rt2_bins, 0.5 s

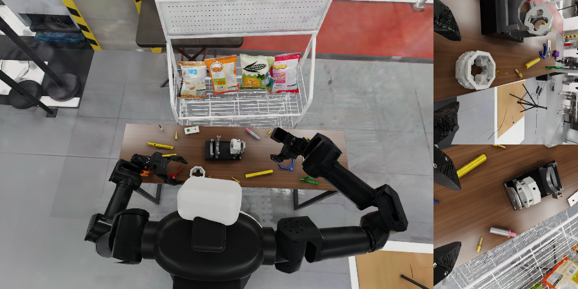R 426 -263 188, 33 31 -89, 89 -41 18, 80. L 318 145 50, -5 -87 -50, -100 5 1, 90. Camera 4 -26 1327, 35 2 -94, 5 -100 -1

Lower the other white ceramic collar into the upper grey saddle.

0 128 128 128 128 128 128 51 130 123 125 130 126 128 25
